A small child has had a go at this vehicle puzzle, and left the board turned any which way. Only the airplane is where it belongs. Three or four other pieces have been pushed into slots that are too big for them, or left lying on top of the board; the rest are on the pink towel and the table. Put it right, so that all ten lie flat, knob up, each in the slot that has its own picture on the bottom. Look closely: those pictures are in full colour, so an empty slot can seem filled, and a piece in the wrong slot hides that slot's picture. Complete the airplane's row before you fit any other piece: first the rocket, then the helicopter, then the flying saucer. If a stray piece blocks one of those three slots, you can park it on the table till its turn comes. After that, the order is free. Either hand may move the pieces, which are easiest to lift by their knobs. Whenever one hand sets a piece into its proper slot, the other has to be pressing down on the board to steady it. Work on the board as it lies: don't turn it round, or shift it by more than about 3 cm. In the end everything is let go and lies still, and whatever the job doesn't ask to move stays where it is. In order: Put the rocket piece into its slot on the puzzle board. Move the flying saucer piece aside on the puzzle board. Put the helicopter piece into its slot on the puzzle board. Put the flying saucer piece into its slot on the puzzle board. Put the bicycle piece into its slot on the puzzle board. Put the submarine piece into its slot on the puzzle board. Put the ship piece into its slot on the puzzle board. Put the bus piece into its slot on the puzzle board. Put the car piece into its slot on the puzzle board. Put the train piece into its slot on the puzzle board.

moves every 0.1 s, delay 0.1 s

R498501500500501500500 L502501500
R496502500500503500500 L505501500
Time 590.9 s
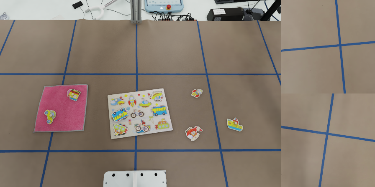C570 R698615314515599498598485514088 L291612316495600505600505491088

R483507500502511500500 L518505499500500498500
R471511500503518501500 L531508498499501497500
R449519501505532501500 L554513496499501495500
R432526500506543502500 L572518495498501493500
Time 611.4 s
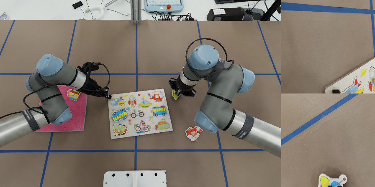C570 R553669309500600500583500445012 L467672305552585492584447487000

R502506501
R501503501
hold
hold
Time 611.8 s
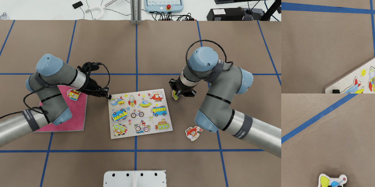C570 R554671309500600500584500446012 L467672305552585492584447487000

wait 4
R502500499
R504502499
R504503499
R504504499
R502505499
R502505499
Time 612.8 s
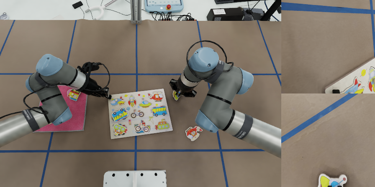C570 R554671309500600500584500446012 L467672305552585492584447487000

R501505499
R501504499
R501503499500500500517
R501502499500500500517
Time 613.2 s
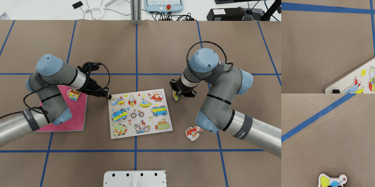C570 R555672309500600500584500446012 L467672305552585492584447487000

R501502499500500500517
R501502499500500500517
R500501499500500500514
hold
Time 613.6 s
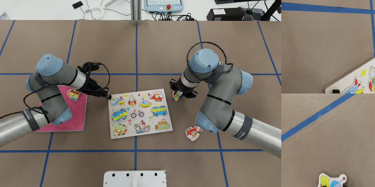C570 R555673309500600500584500446029 L467672305552585492584447487000

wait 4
R500498501
R500496501
R500488500
R500481500
R502475495500503500500
R504471489500506500500
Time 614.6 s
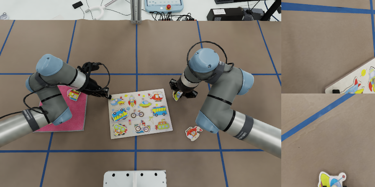C570 R555670308500600500584500446029 L467672305552585492584447487000

R508475473500513500500
R512480458500520500500
R516487440500528500500
R519492426500534500500
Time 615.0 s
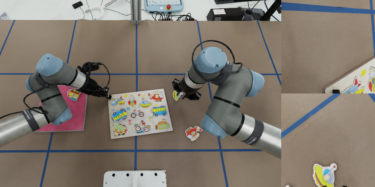C570 R556665303500600500579500438029 L467672305552585492584447487000

R522496417500539500500
R523497411500541500500
R523499412500541500500
R522500415500540500500
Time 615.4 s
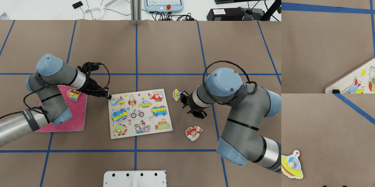C570 R561664284500600500556500417029 L467672305552585492584447487000

R520504429500533500500
R517507441500528500500
R513510460500519501500
R510513474500512501500
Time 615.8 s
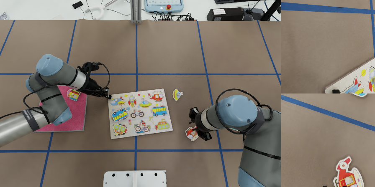C570 R566665266501600500530500405029 L467672305552585492584447487000

R506513485500507501500
R504512492500503500500
R503510496
R502507498
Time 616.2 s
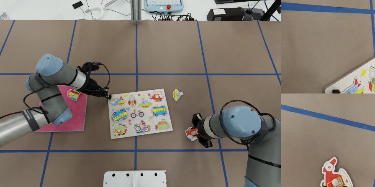C570 R568668261500600500522500403029 L467672305552585492584447487000

R502505500
R501503500
hold
hold
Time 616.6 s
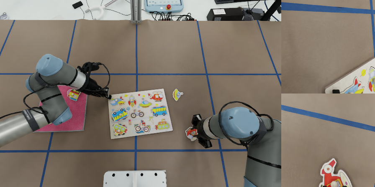C570 R568669261500600500522500403029 L467672305552585492584447487000

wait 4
R501503500
R503506501
R504510501
R504513501
R503512500
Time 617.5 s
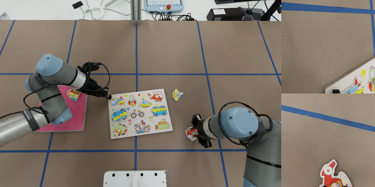C570 R569671261500600500522500403029 L467672305552585492584447487000

R502509500
R501506500
R501503500
R500502500500500500471
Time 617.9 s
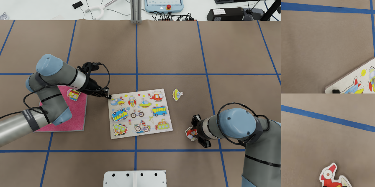C570 R569673261500600500522500403029 L467672305552585492584447487000

R500500500500500500471
R500500500500500500471
hold
R500500500500500500481
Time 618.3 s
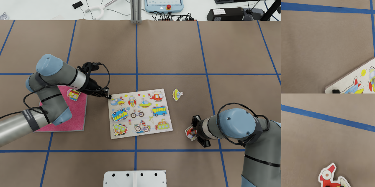C570 R569673261500600500522500403016 L467672305552585492584447487000

R501500500500500500488
R501500500500500500488
R501500500500500500488
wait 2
R501498500
R501495500
R500486500
R500476500
R496468503500496500490
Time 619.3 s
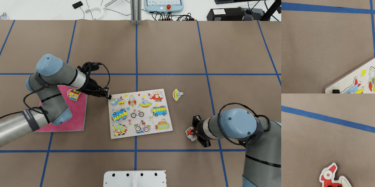C570 R570672261500600500522500403012 L467672305552585492584447487000

R494463506500491500490
R487468515500478500490
R481474522500467500490
R472483531500453500490
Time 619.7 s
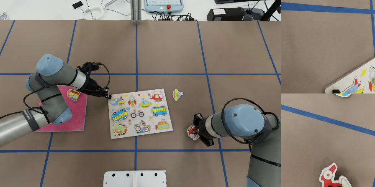C570 R568664263500600500533500406012 L467672305552585492584447487000

R466489537500442500490
R462494542500435500490
R460497545500431500490
R459498546500429500490
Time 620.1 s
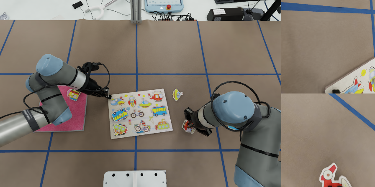C570 R561662270500600500568500427012 L467672305552585492584447487000

R458498547500428500490
R458498547500427500490
R458498547500427500490
R458498547500426500490
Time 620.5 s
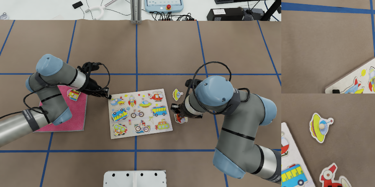C570 R550662282500600500599500486012 L467672305552585492584447487000

R458498548500426500490
R458498548500426500490
R457498548500427500490
R459500546500430500490
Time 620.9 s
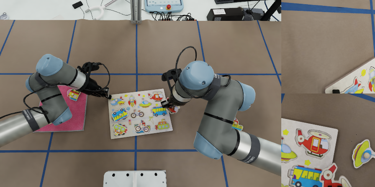C570 R540662293500600500589500546012 L467672305552585492584447487000

R460502544500433500490
R465507537500443500490
R469511531500453501490
R476516522500467501490
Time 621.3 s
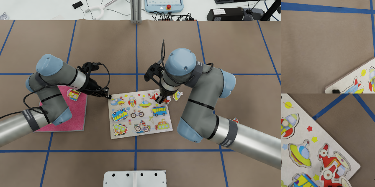C570 R531663303501600500553500585012 L467672305552585492584447487000

R482519515500479500490
R488518509500488500490
R491517505500494500490
R494513502500497500490
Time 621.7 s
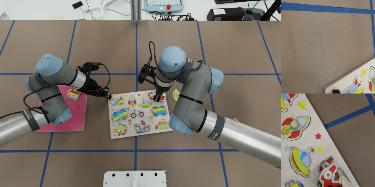C570 R528667306500600500539500592012 L467672305552585492584447487000

R495509501
R496505500
R497502500
R497500500
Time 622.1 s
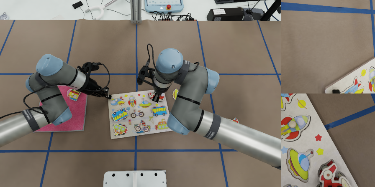C570 R527670307501600500537500593012 L467672305552585492584447487000

R497499500
R498499500
hold
hold
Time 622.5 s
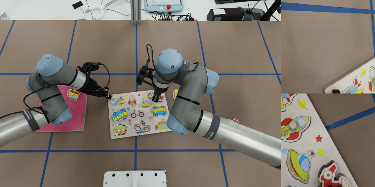C570 R527670307500600500537500593012 L467672305552585492584447487000

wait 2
R499500499
R498501498
R498502498
R498502499
R499502499
R500503500
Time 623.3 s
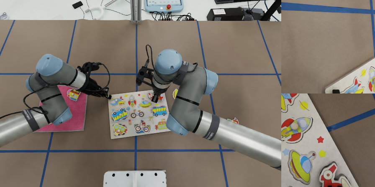C570 R526670306500600500537500593012 L467672305552585492584447487000

R500503500
R500503500
R500503500
R500504500
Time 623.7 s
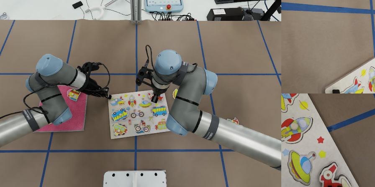C570 R526671306500600500537500593012 L467672305552585492584447487000

R500504500
R500504500
R501504500
R501503500
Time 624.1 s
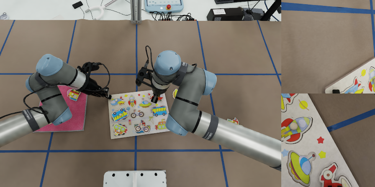C570 R526672306500600500537500593012 L467672305552585492584447487000

R501502500500500500517
R501502500500500500517
R501501500500500500517
R501501500500500500517
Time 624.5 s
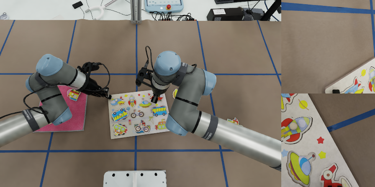C570 R526672306500600500537500593013 L467672305552585492584447487000

R501501500500500500514
hold
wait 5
R499498500
R499496500
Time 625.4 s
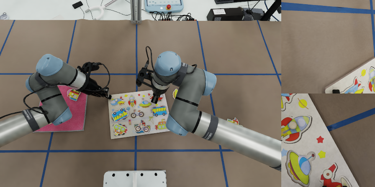C570 R526673306500600500537500593029 L467672305552585492584447487000

R500489500
R500482500
R507475501500506500500
R515471502500511500500
R532475504500524500500
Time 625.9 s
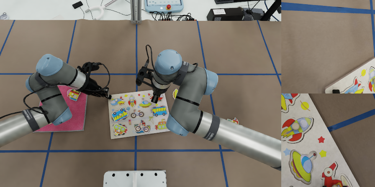C570 R526669306500600500538500593029 L467672305552585492584447487000

R547480505500535500500
R561488506500545500500
R570494507500552500500
R567501507500549500500
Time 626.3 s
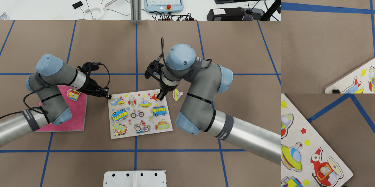C570 R538664307500600500564500577029 L467672305552585492584447487000

R560505506500544500500
R544509505500532500500
R531512503500521500500
R519512502500512501500
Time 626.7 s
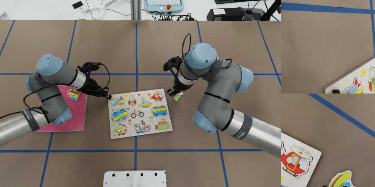C570 R552666308501600500586500551029 L467672305552585492584447487000

R511511502500506501500
R507509501500503500500
R504506501
R502503501
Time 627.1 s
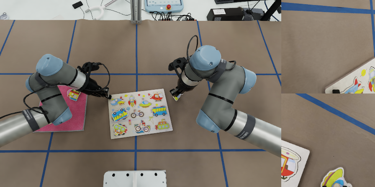C570 R554669308500600500588500547029 L467672305552585492584447487000

R501502501
hold
hold
hold
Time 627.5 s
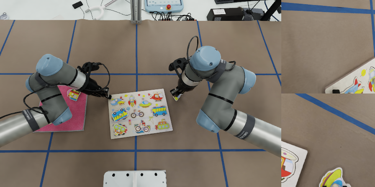C570 R555669309500600500589500546029 L467672305552585492584447487000

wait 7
R500503500
R501506501
R501510501
R502513501
R502512501
R501510500
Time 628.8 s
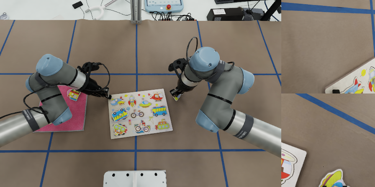C570 R555672309500600500589500546029 L467672305552585492584447487000

R501506500
R501504500
R500502500500500500471
R500501500500500500471
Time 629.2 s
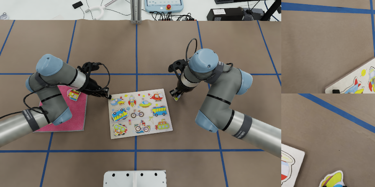C570 R555673309500600500589500546029 L467672305552585492584447487000

R500501500500500500471
hold
R500500500500500500481
R500500500500500500488
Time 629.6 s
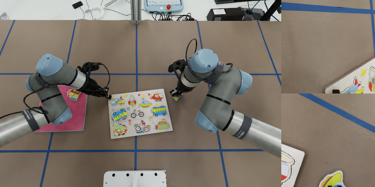C570 R555673309500600500589500546012 L467672305552585492584447487000

R501500500500500500488
R501500500500500500488
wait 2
R501498500
R501496500
R500486500
R500477500
R496469499500495500490
R492464498500490500490
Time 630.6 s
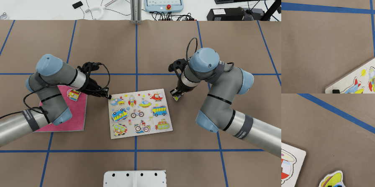C570 R555671309500600500588500547012 L467672305552585492584447487000

R482469495500476500490
R471475492500464500490
R458482489500449500490
R448490486500438500490
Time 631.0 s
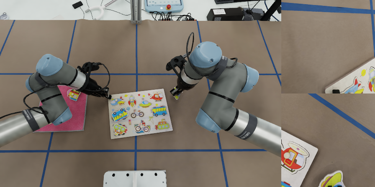C570 R550663308500600500576500564012 L467672305552585492584447487000

R442494484500430500490
R438497483500425500490
R437499482500423500490
R436499482500422500490
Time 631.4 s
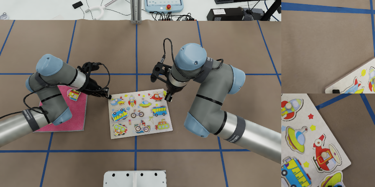C570 R536662304500600500528500596012 L467672305552585492584447487000

R437501483500425500490
R439503483500427500490
R448508486500439500490
R456513488500449500490
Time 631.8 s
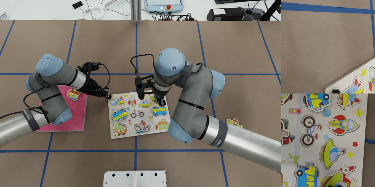C570 R523662300500600500473500596012 L467672305552585492584447487000

R467517492500465500490
R476520495500477500490
R484520497500487500490
R489518498500493500490
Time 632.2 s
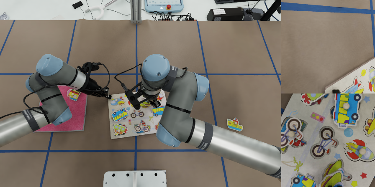C570 R515666298500600500442500582012 L467672305552585492584447487000

R493514499500497500490
R495509499
R497505500
R498503500
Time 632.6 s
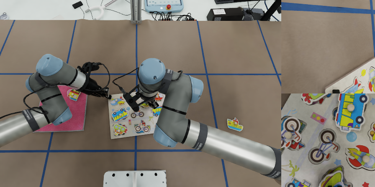C570 R513670298500600500439500579012 L467672305552585492584447487000

R498501500
hold
hold
hold
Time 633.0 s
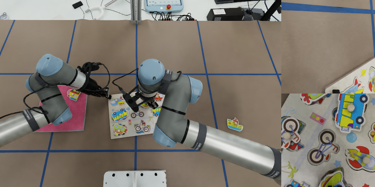C570 R513670298500600500439500579012 L467672305552585492584447487000

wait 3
R499500500
R496501499
R496501499
R497502499
R499503499
R500503500
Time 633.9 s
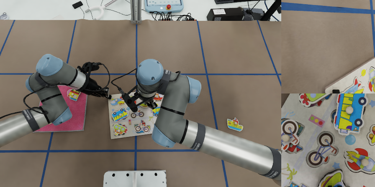C570 R511670297500600500439500579012 L467672305552585492584447487000

R500503500
R500503500
R500503500
R500503500
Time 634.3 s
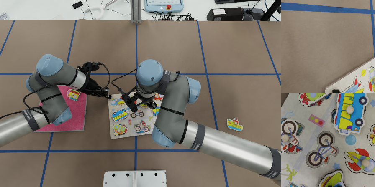C570 R512671297500600500439500579012 L467672305552585492584447487000

R500504500
R500504500
R500504500
R500504500
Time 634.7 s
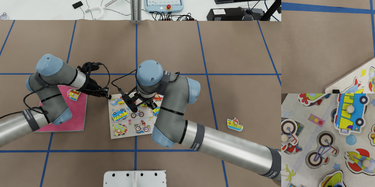C570 R512672297500600500439500579012 L467672305552585492584447487000

R500503500500500500517
R500502500500500500517
R500501500500500500517
R500501500500500500517
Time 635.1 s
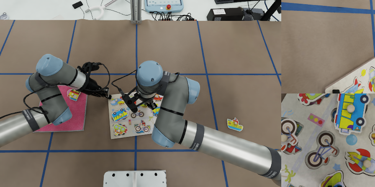C570 R512672297500600500439500579013 L467672305552585492584447487000

R500500500500500500514
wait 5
R500498500
R500497500
R500489500
R500483500
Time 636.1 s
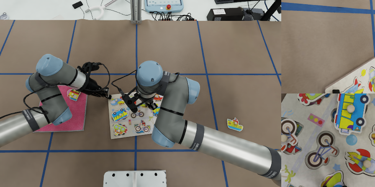C570 R511672297500600500439500579029 L467672305552585492584447487000

R498477493500502500500
R497473486500503500500
R494477467500507500500
R491482450500511500500
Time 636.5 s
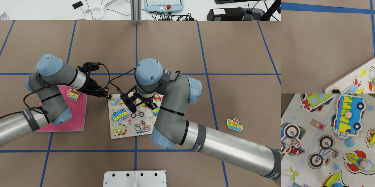C570 R510667296500600500440500580029 L467672305552585492584447487000

R488490434500514500500
R486496424500516500500
R487502429500515500500
R490507436500513500500
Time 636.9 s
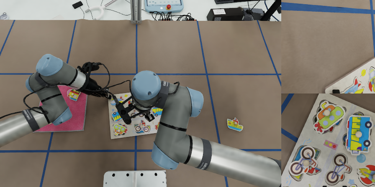C570 R507664279500600500450500587029 L467672305552585492584447487000

R494510454500510500500
R498512469500506500500
R500512482500504500500
R501511490
